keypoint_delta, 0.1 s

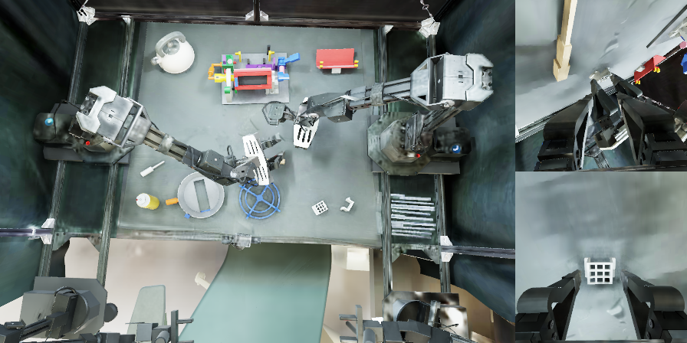R 149 991 309, -1 100 0, -26 0 -97, 48. L 73 950 253, 60 60 53, -31 -43 85, 29. Camera 1016, 0 98 18, 100 0 0

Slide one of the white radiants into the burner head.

R505504501502500495503500504 L500500500501502496499498504
